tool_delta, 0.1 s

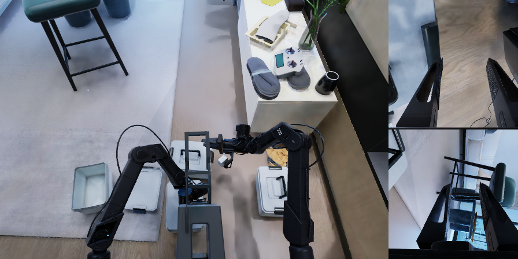R 37 956 519, -97 17 18, -16 -99 3, 31. L -50 1094 183, 1 84 -55, 5 -55 -84, 42. Camera 1291, -1 85 53, 100 2 0

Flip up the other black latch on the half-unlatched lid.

R500500500500500500501 L501502501499500500501
